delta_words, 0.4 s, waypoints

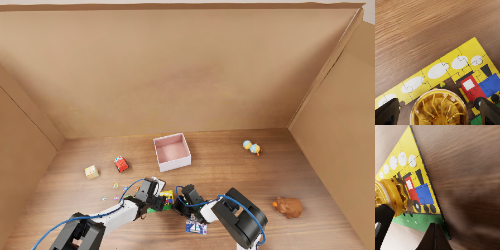R -81 895 301, -70 68 23, 64 73 -24, 1. L -158 872 338, 19 86 47, 93 0 -38, 71. Camera 909, -1 72 70, 100 1 0

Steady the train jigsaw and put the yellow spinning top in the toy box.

R right 2 down 4 near 1 tipnear 1 tipright 1 open 2 L left 3 down 9 near 7 tipnear 2 tipleft 1 open 1
